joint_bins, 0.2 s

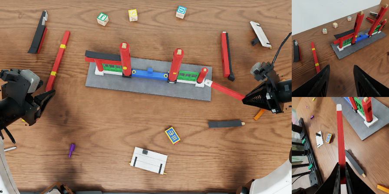R joints -25 108 82 -92 -43 -84, 282 -257 162, -1 75 -66, 73 -45 -52, 9. L joints 36 70 52 -46 56 59, 286 292 218, 70 -51 -51, -59 -81 0, 44. Camera 31 37 885, 33 -1 -94, 1 -100 1

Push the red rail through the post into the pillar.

126 142 142 133 131 101 0 128 128 128 129 128 128 122
